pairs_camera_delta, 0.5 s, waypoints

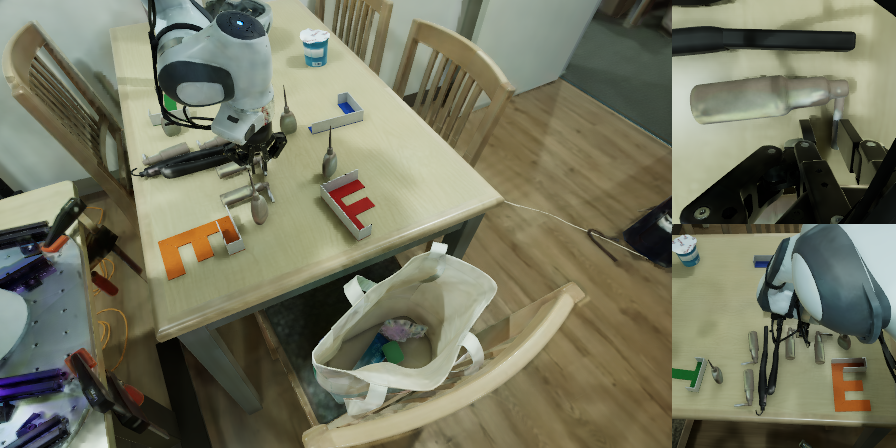R -180 -133 825, -11 47 87, 92 -27 26, 24. Camera 584, 0 -63 -78

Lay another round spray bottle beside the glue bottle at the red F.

position x=+8 y=-2 z=+9 rotation rx=+0.7 ry=+1.5 rz=-0.7 grip=-5
